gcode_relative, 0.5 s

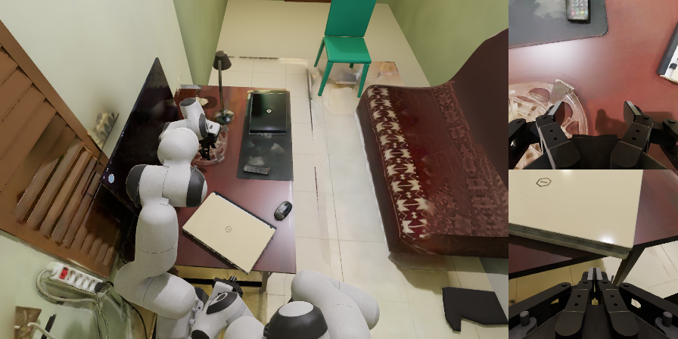R 96 64 39, 67 -17 -73, -27 -96 -2, 2. L 676 220 152, -3 -16 -99, -99 16 0, 70. Camera -135 -46 1211, 56 3 -83, 5 -100 -1

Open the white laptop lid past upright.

T1 G91 G1 X0.5 Y-0.1 Z-0.5 A0.3 B0.1 C-0.1 S1.7
T2 G91 G1 X0.0 Y0.0 Z0.0 A0.0 B0.0 C0.0 S69.6
